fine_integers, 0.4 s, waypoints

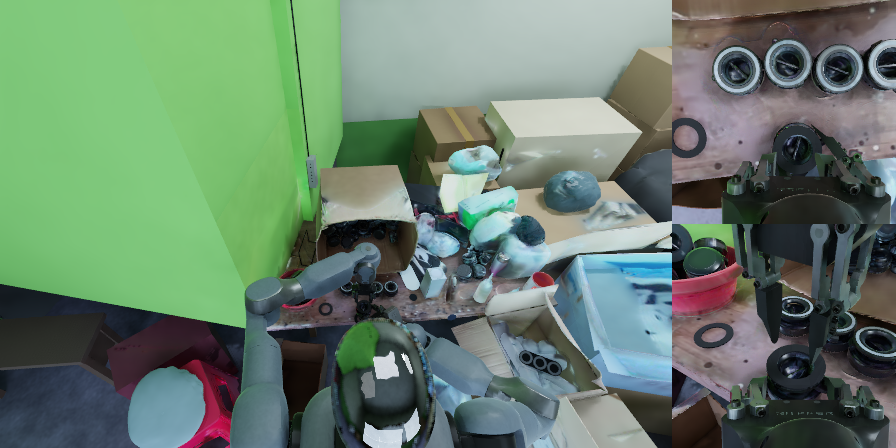R 526 -33 22, 68 46 -58, 56 -83 -1, 60. L 526 -29 75, -1 0 -100, -9 -100 0, 43. Camera -114 46 1214, 69 2 -73, -1 -100 -3
52641,-3266,2197,-24553,-7497,-12724,6023,52616,-2895,7476,-31362,1443,154,4310

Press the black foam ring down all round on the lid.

52645,-3263,2205,-24561,-7503,-12713,4686,52268,-2049,8786,-31429,1473,-186,4242
